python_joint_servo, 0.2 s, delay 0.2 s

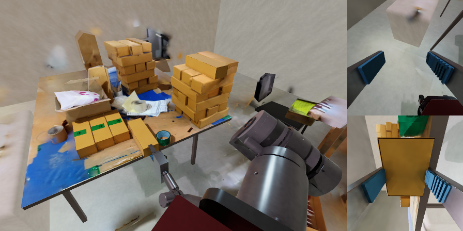R joints 114 -100 111 32 14 41 -118, 491 -512 37, 90 -43 0, 0 0 -100, 62. L joints -78 -89 105 -100 20 43 -23, 465 379 2, 74 2 -67, 2 -100 -1, 74. Torso joints 222. Base. Head -55 35. Camera 22 -62 735, 47 -67 -58, -82 -58 0
right.servo_j([1.996, -1.748, 1.936, 0.567, 0.247, 0.715, -2.062])
right.gripper.move(0.062)
left.servo_j([-1.362, -1.555, 1.831, -1.751, 0.343, 0.758, -0.407])
left.gripper.move(0.074)
torso.move(0.222)
base.move(0.000, 0.000, 0.000)
head.move(-0.956, 0.619)

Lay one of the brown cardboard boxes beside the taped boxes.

right.servo_j([2.013, -1.738, 1.931, 0.509, 0.243, 0.756, -2.048])
right.gripper.move(0.021)
head.move(-0.954, 0.619)
